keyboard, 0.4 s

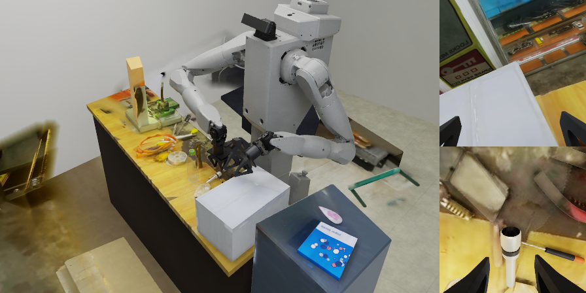R -5 1236 1627, 1 100 0, 74 -1 -68, 42. L 47 1030 1327, -77 39 -51, -41 31 86, 89. Camera 1300, 0 56 83, 100 0 0

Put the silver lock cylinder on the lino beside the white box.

R> d1 f8 w1 z2
